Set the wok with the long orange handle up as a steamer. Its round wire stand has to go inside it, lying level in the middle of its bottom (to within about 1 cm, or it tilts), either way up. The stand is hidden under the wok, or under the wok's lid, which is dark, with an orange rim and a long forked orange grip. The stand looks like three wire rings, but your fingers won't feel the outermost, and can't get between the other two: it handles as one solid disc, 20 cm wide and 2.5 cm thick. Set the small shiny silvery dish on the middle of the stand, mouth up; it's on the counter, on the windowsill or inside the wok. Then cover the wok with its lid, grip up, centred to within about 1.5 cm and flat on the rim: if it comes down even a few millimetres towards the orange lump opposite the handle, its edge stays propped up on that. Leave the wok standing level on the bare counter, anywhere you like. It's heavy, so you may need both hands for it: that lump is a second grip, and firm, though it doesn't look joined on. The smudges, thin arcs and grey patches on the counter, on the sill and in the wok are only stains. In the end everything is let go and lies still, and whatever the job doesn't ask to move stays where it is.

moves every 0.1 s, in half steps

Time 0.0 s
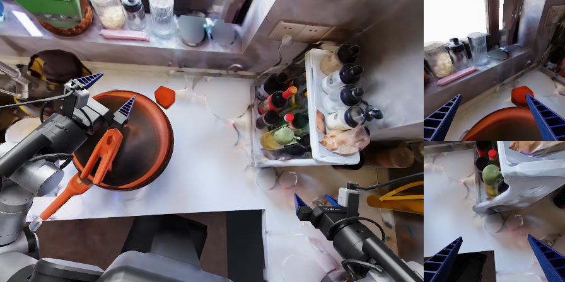C578 R604655233501583556600502495103e617595133 L463653310553526580583501445103e400659199

L488506492491496493460
L476514484482492488460
L464516476475490487473
L462516473471488484492
L462514473471488484500
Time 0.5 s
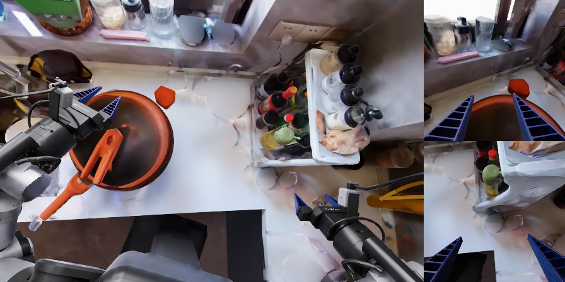C578 R604655233501583556600502495103e617595133 L456657305551536578586480453063e398657196

L466514471470488485500
L468512470470486487500
L470512470471484488500
L473510468469484489500
L476508469469486489500
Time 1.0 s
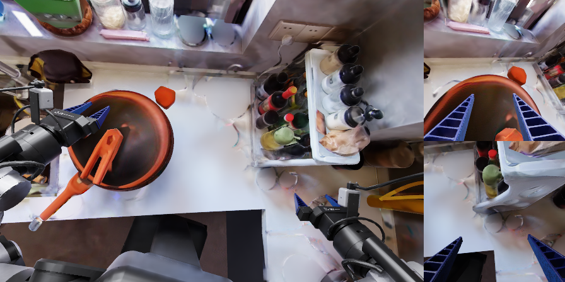C578 R604655233501583556600502495103e617595133 L449661296547552572587457474063e395652194

L478508470470484491500
L477510471471482493500
L483508470472482495500
L483508470470480496500
L484506472472480497500
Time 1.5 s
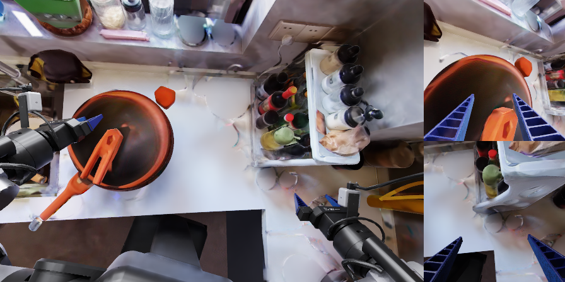C578 R604655233501583556600502495103e617595133 L444663288539568562585448504063e391646197

L483506475473480498500
L483508475473478498500
L483508477474476500500
L484508478475474502500
L485506480477474503500
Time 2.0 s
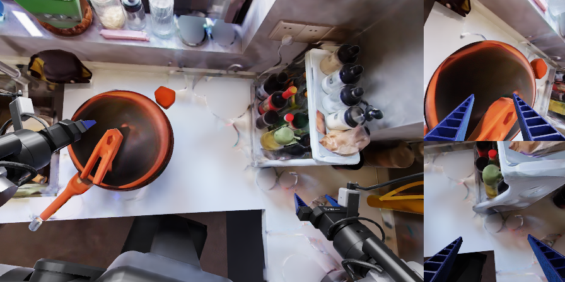C578 R604655233501583556600502495103e617595133 L439666281526582551580452536063e387637202

L485508480480472504500
L484510483480472504500
L482510484480472504500e487448514
L481510482482470503500e485442511
L479512481483468505500
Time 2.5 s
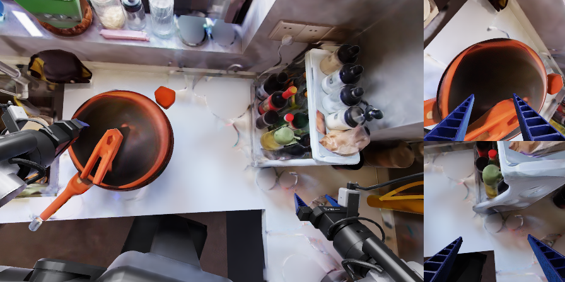C578 R604655233501583556600502495103e617595133 L435668276511591541566463565063e384626207

L480512483485468506500
L481514480485468506500
L481512480487468506500e496450511
L482512479487468506500e497446508
L479514476488468507500
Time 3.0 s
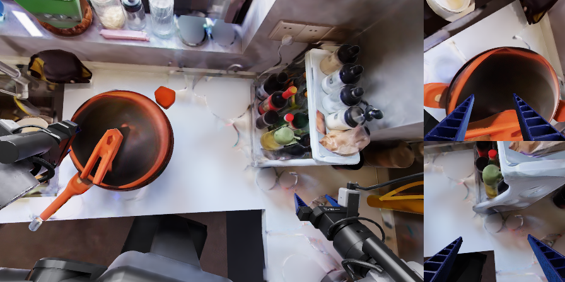C578 R604655233501583556600502495103e617595133 L430671271495595530543475587063e383615210

L479516476490468507500
L480518474489466505500
L479518472490466507500e501460508
L479518472490466507500e504454509
L480518469490466507500
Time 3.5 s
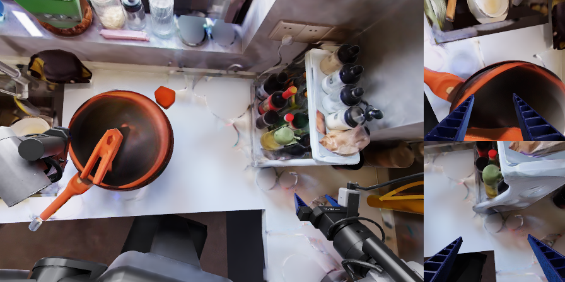C578 R604655233501583556600502495103e617595133 L425675264483597518513485598063e384607213

L480520467490466507500
L480522463488466507500
L482520462490466507500
L481520460490466507500
L482520458490466507500e506474508
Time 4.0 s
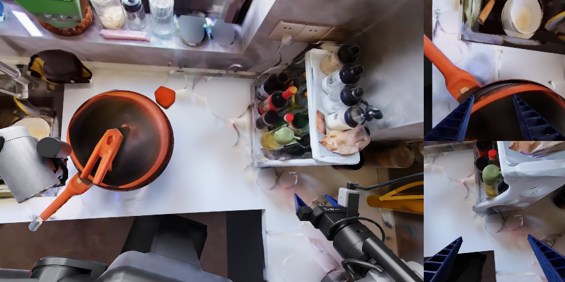C578 R604655233501583556600502495103e617595133 L421680255474597502481493598063e385604215

L483520455489466509500e507470510
L483520455489468509500
L486520452489468509500
L485518450489466509500
L486518447489466509500
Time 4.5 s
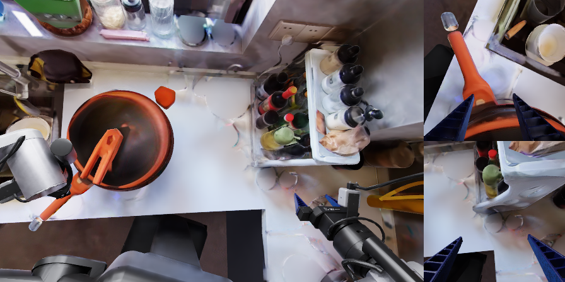C578 R604655233501583556600502495103e617595133 L417685243469594483451499587063e386599217

L488516446489468511500
L492510466494482507500
L494508472495486504500
L495508467493482505500e503488503
L495508467492484506500e505484507
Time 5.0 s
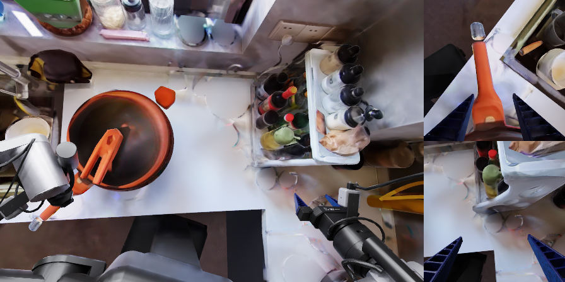C578 R604655233501583556600502495103e617595133 L416687234468590472435501576063e387598218

L494506476496486506500
L496504480497488503500
L497504482496492502500
L497504484495492504500
L497502484495492504500e505490507
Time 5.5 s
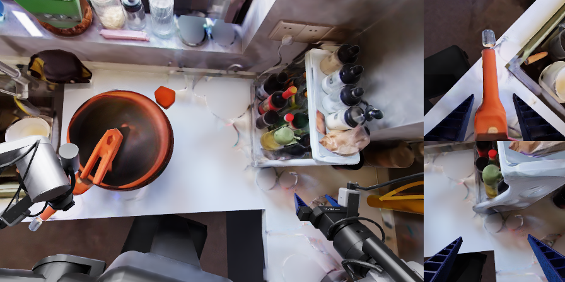C578 R604655233501583556600502495103e617595133 L415688229467588466429501570063e387597219

L498502486497494503500
L499502487499494503500
L499502492
L498502496
hold
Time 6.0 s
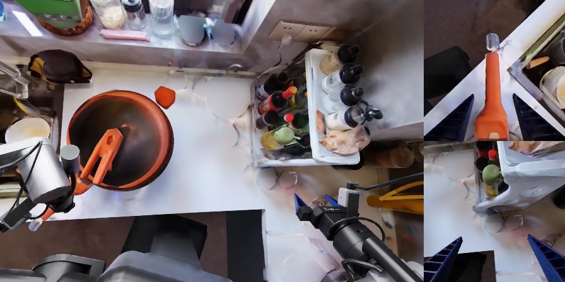C578 R604655233501583556600502495103e617595133 L415689227467587464426500568063e388596219

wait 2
L493518490
L488534483
L488538477
L490532481
L491522484
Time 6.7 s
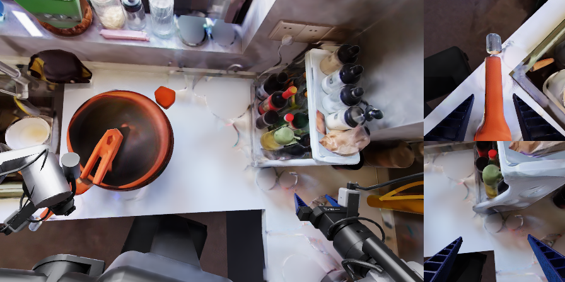C578 R604655233501583556600502495103e617595133 L412696224467587464426500568063e388596219

L493518488
L493516490
L492514492
L493514494
L493512494
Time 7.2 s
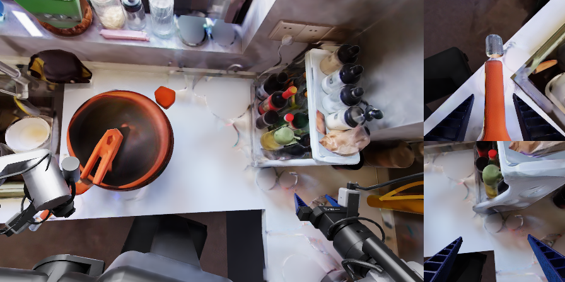C578 R604655233501583556600502495103e617595133 L411700222467587464426500568063e388596220

L495510493
L496510495
L496510495
L497506497
hold
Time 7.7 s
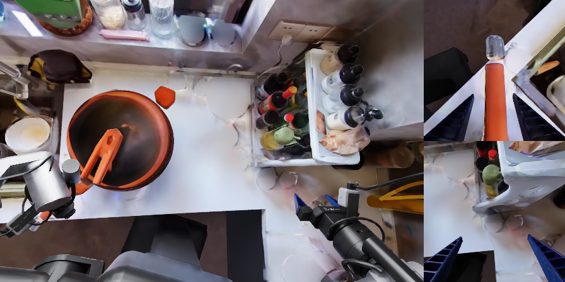C578 R604655233501583556600502495103e617595133 L410702221467587464426500568063e389596221

hold
hold
Le488524483
Le477546466
L505502502e477558462
Le479562461
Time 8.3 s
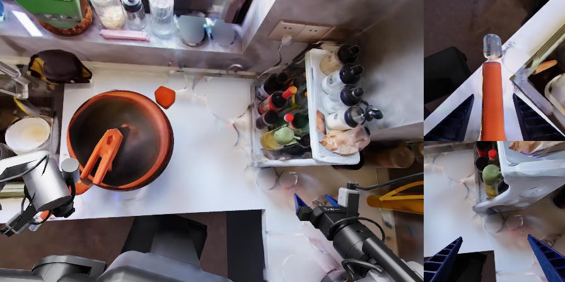C578 R604655233501583556600502495103e617595133 L410702222467588465426499568063e386602216

L501502493e482572458
L503504492e488564466
L505504496
L502502495
L503500497
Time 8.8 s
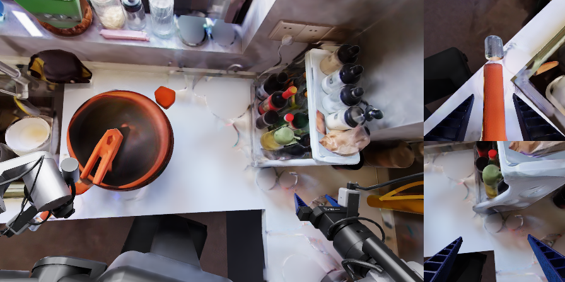C578 R604655233501583556600502495103e617595133 L410702221467587464426500567063e384609212

hold
hold
hold
hold
hold
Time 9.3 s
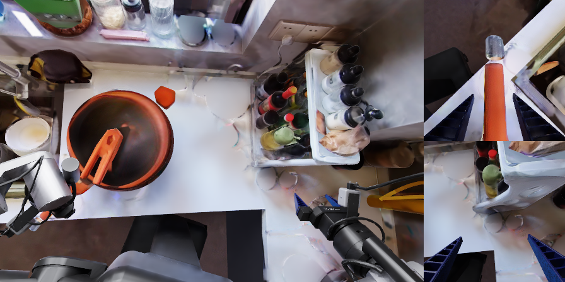C578 R604655233501583556600502495103e617595133 L410702221467587464426500568063e383611211

hold
hold
L500500500500498500460
L500500500500498500460
L498500501500500500460
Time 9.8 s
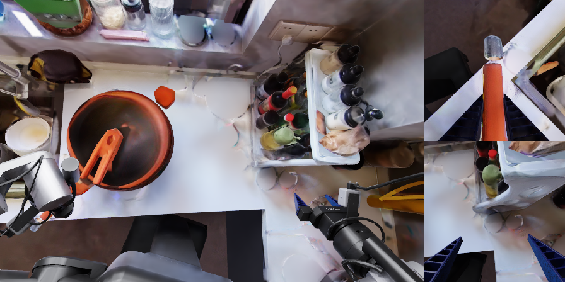C578 R604655233501583556600502495103e617595133 L410702221467587464426500567031e383611211

L500500500500500500469
L500500500500500500469
L500500500500500500469
L493500505500502500490
L488500512500506500490
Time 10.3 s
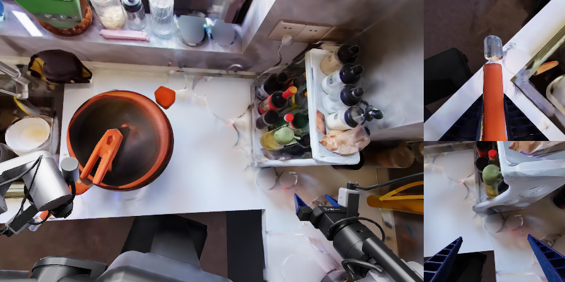C578 R604655233501583556600502495103e617595133 L409702222467587464427500568031e383611211

L481500521500510500490e504472515
L475500528500514500490e505466517
L469500535500516500490
L468500538500518500490
L470500541503518501490
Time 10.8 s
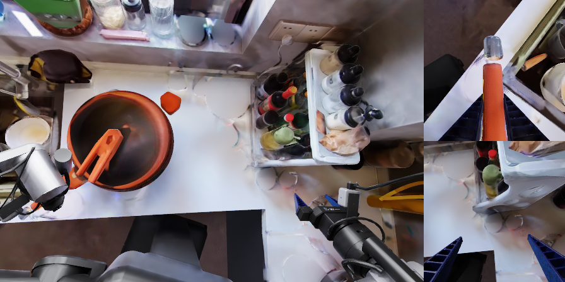C578 R604655233501583556600502495103e617595133 L403702229462587468438501578031e384606214

L471500543503518501490
L471500545503518501490e507482517
L471500545503518501490e507482517
L472500547500518500490
L474500546500516500490
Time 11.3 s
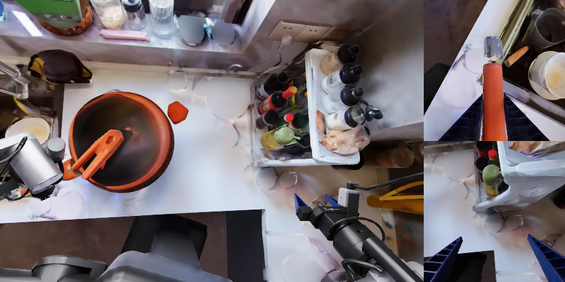C578 R604655233501583556600502495103e617595133 L395702240458587476453502588032e386602217

L478500546503516501490
L479500548503518501490
L480500550503518501490
L481500552503518501490
L483500551502518499490
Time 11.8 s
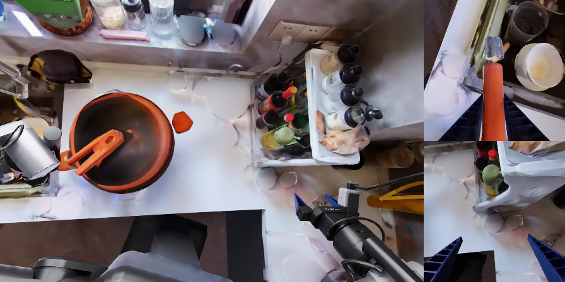C578 R604655233501583556600502495103e617595133 L390702251454587483469501595032e388599222

L485500552502518499490
L487500551503518501490
L491500550502518499490
L493500551502516499490
L493500551500516500490
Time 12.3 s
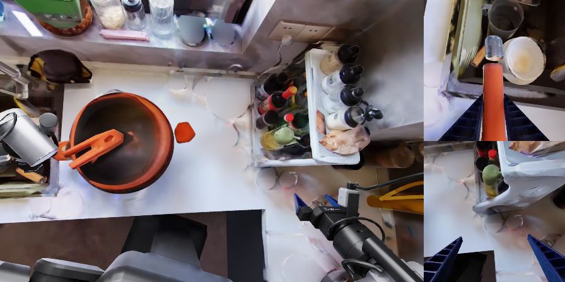C578 R604655233501583556600502495103e617595133 L387702264452587492485501599032e388605223

L495500550500516500490
L498500542502514499490
L500500530502512499490
L500500526502510499490
L499500524500508500490
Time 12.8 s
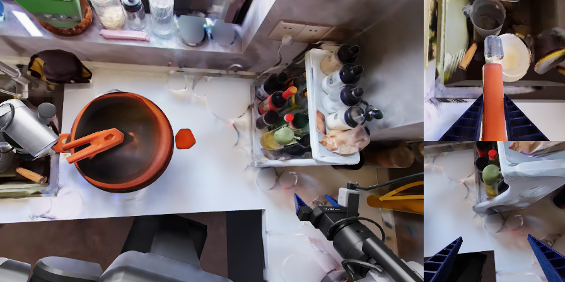C578 R604655233501583556600502495103e617595133 L387702273451587498497501600032e388610225

L500500520500506500490
L500500515500504500490
L501500513500504500490
L501500513502504499490
L502500514502506499490
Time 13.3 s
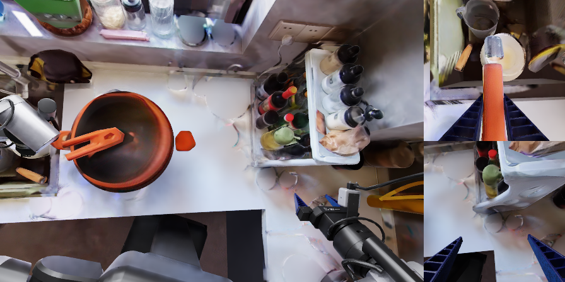C578 R604655233501583556600502495103e617595133 L387702276451587500501501600031e389613225

L501500517500506500490
L500500511
hold
hold
hold
Re500502500
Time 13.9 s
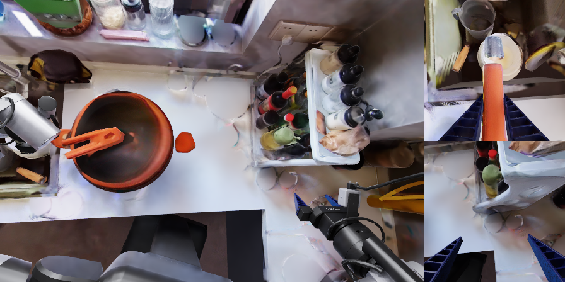C578 R604655233501583556600503495103e618595133 L387702278451587501503501600031e389614226

R501500502e501506497
R503500501502498504500e500514496
R503502503504498505500e501522493
R501504506505496507500e505530496
R494504511505492511500e506538499
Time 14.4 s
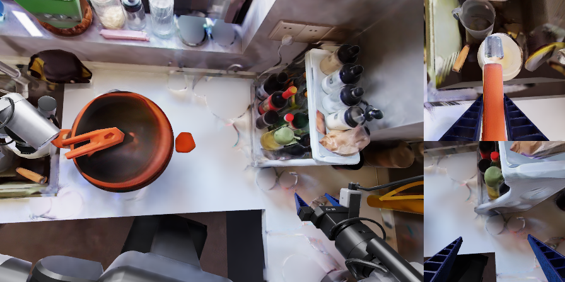C578 R605655233496582558600506498103e618600133 L387702278451587501503501600031e389614226

R488508514506490513500e508544503
R482510519506488513500e508550509
R470512522506484515500e510554518
R458514529507478517500e511558526
R446516532507474517500e511558537
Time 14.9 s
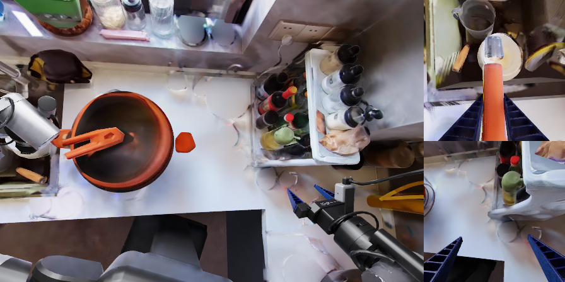C578 R598658239478577560598518513103e620613136 L387702278451587501503501600031e389614226

R433514537506472515500e511556545
R423512538506468515500e509552557
R412510538508462514500e508548564
R406510536507460510500e506542569
R403508533506458508500e503534577
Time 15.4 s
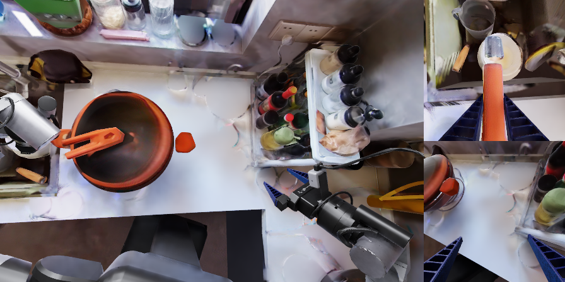C578 R577661248452569554586527543103e622625151 L387702278451587501503501600031e389614226

R403504526507458506500e501524578
R407504520505460502500e497516575
R410504514504462500500e495510574
R419502509504464498500e494504568
R432504503503468497500e493500560
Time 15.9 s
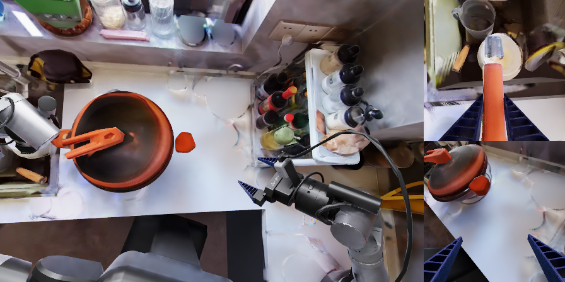C578 R556662252436567539568525569103e621628167 L387702278451587501503501600031e389614226

R446504501503474497500e493496549
R459502500501480497500e494496537
R474500500501486497500e496496526
R487500499500492500500e497498514
R493502499
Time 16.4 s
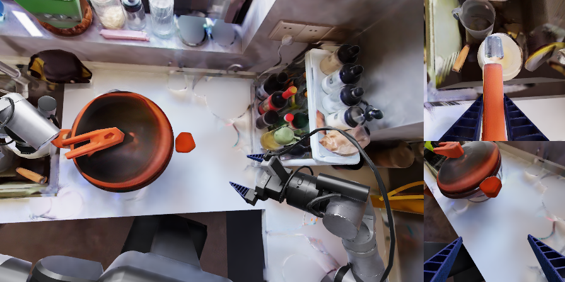C578 R550663252433567532561524576103e620628173 L387702278451587501503501600031e389614226

R495502498
R495502498
R495502498
R495502498
R496500500
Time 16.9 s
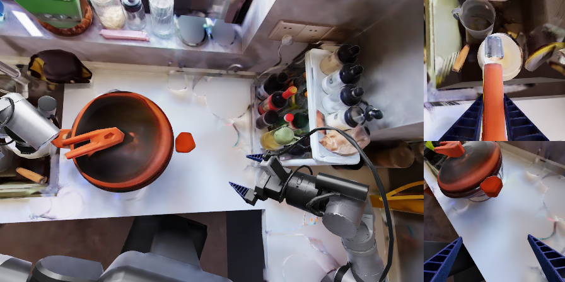C578 R549663252433567531560524576103e620628174 L387702278451587501503501600031e389614226

hold
hold
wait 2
R496500506502498499500e497502508
R485504522504492498500e489508531
R472512542507484495500e477516562
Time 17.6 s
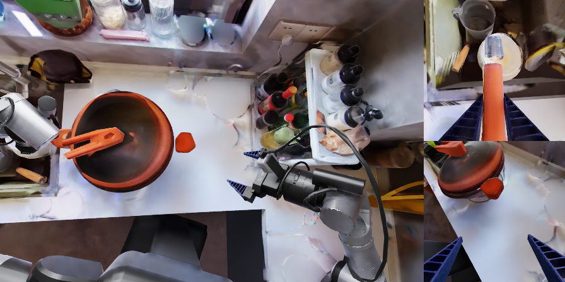C578 R547664255432567529556522580103e618629180 L387702278451587501503501600031e389614226

R455518556507476491500e461516591
R435524561507468486500e445508611
R419530559507460480500e427496620
R413534550506456473500e412482620
R417534540506456467500e404470611
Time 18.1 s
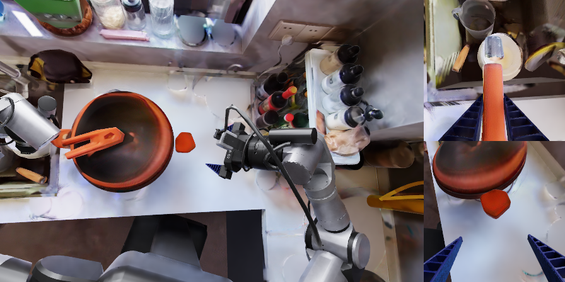C578 R527671269438578511527509596103e601629206 L387702278451587501503501600031e389614226

R428532531507458465500e402462592
R444526522507464465500e411460571
R463520516504474470500e427466549
R481510510503484481500e455478528
R496504506503494492500e484492509
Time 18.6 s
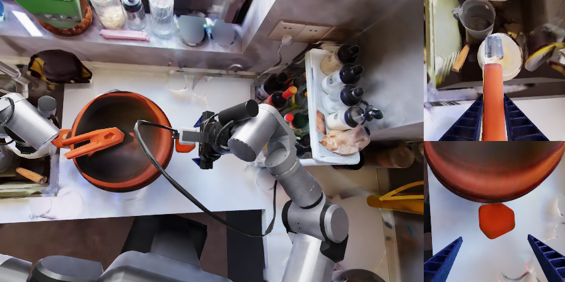C578 R516676273457590501503501600103e583622221 L387702278451587501503501600031e389614226

R503502503
hold
hold
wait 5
R494510502500500500490
R491520504500500500490
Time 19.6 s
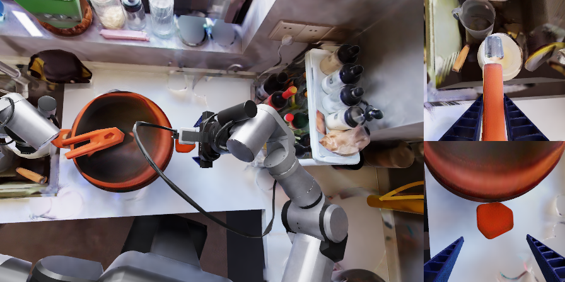C578 R516678274458591502503500600097e582622222 L387702278451587501503501600031e389614226

R490526502498500501494
R490524502
R492520501
R491518499
R494518501
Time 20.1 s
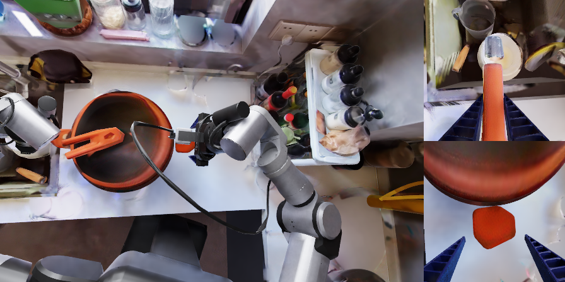C578 R514683274457590501503500600094e580625222 L387702278451587501503501600031e389614226

R493516499
R494514501
R493512499
R496512500
R496510500
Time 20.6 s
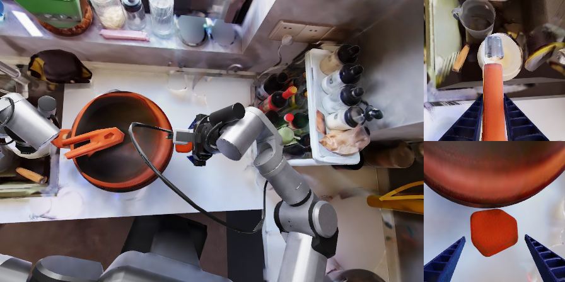C578 R512686274457590501504500600094e579626222 L387702278451587501503501600031e389614226

R496510500
R496510500
R496508500
R496508500
R496508500
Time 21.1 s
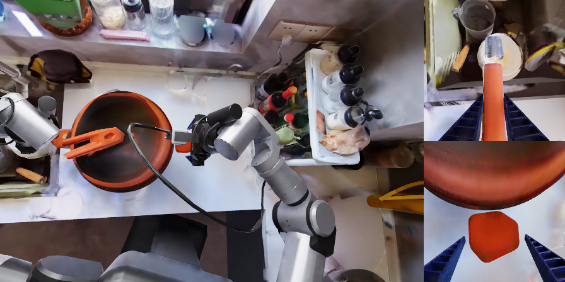C578 R512688274457590501504500600094e579627222 L387702278451587501503501600031e389614226

R495508498
R496508500
R497506499
R497506499
R497508499
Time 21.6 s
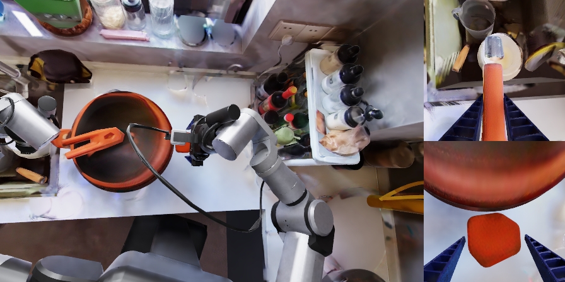C578 R511689274457590501504500600094e578628222 L387702278451587501503501600031e389614226

R496508500
R496508500
R497506499
R499504498
hold
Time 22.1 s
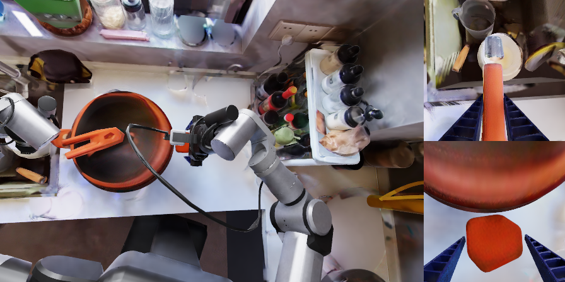C578 R510691274457590501504501600094e578628222 L387702278451587501503501600031e389614226

hold
hold
R498500501500498500460
R498500501500498500460
R500500500500500500460
R500498500500500500460
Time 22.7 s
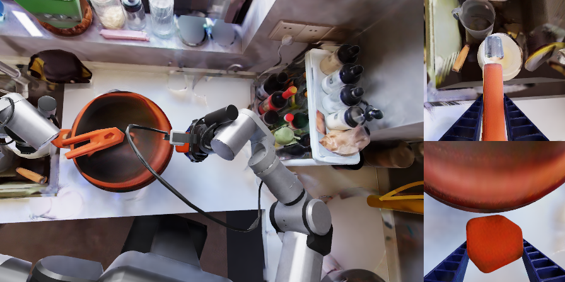C578 R510691274457590501503501600068e578628222 L387702278451587501503501600031e389614226

R500498500500500500460
R500498500500500500460
hold
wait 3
R507480497500504500490 L508480508500502500490
R514460492500506500490 L516460517500506500490
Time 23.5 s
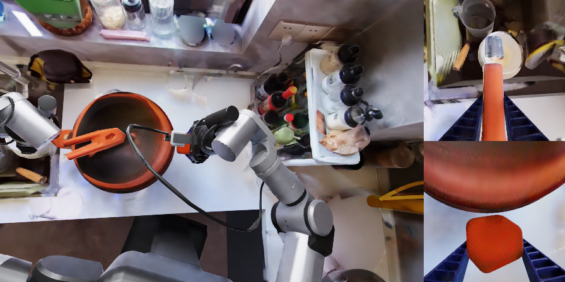C578 R512689273458591500505502600068e579628222 L388701278452588500504502600031e389614226

R514462498503506501490 L517462525503508503490
R512474502503506503490 L516476528503508503490
R512484497503506503490 L517488523501506502490
R511484495503506503490 L516488522501506502490
R510484498503506503490 L516488522501506502490
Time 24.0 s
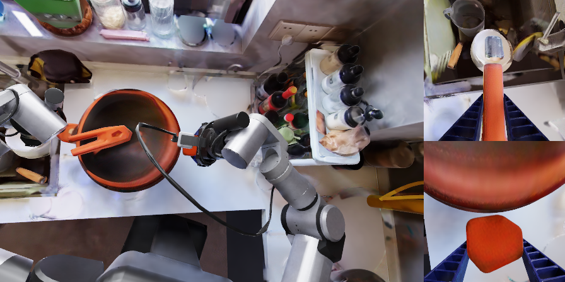C578 R517685271459591503511501599068e585626220 L394697284452588505511500599031e391615229

R506486499 L510488518
R508488499502504504490 L512492519501504502490e509494516
R510488498501506502490 L515492520501506502490e510492518
R510488498502506504490 L516490522501506502490
R512488497503506503490 L518490521501506502490
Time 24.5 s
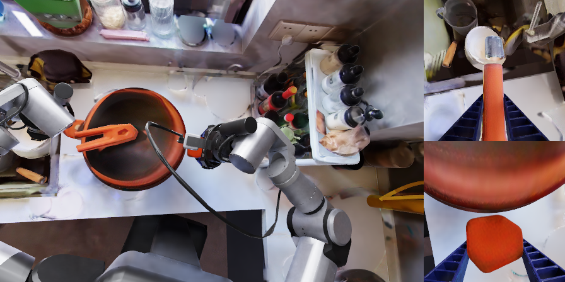C578 R521684269459591505516501599068e589626217 L399696288452588507516501599031e393616233

R512490497503506503490 L518492521501506502490
R507490501 L512492519
R507490501503504503490 L514494518501504502490e512494517
R509490501503504503490 L515494520501506502490e512490519
R511490500502504504490 L517492519501506502490
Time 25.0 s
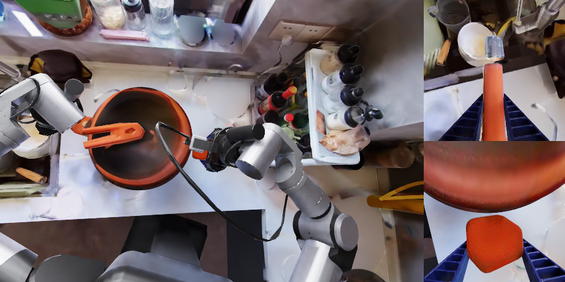C578 R525684268460591507520501598068e593626215 L404695293453588509520501598031e396618237

R511490500502506504490 L518494521501506502490
R510492498503506503490 L518494521
R509492501503504503490 L514494518501504502490
R507492501503504503490 L514494518501504502490e513490514
R509492501503504503490 L517496519501506502490e514488518
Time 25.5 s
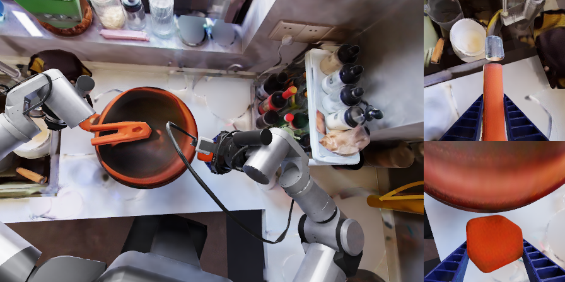C578 R530684266460591509525501597068e597627212 L410695297453588511525501597031e400620241

R512492502503504503490 L517494519
R512492502503504503490 L519496520501506502490
R511494500503506503490 L518496521501506502490
R507492501503504503490 L514496518
R507492501503504503490 L513496516501504502490e513490514
